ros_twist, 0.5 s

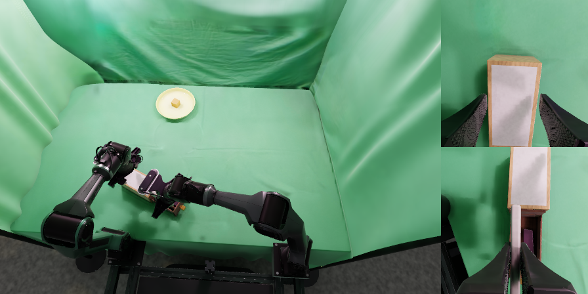R 147 162 126, 16 42 -89, 92 -38 -1, 10. L 235 310 99, 3 10 -99, 92 -38 -1, 63. Camera -129 -48 1019, 48 2 -88, 7 -100 1

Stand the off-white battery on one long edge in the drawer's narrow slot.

right_twist: {linear: {x: 0.000, y: 0.002, z: -0.036}, angular: {x: 0.00, y: -0.02, z: -0.05}}
right_gripper: {position: 0.000}
left_twist: {linear: {x: 0.000, y: 0.000, z: 0.000}, angular: {x: 0.00, y: 0.00, z: 0.00}}
left_gripper: {position: 0.064}
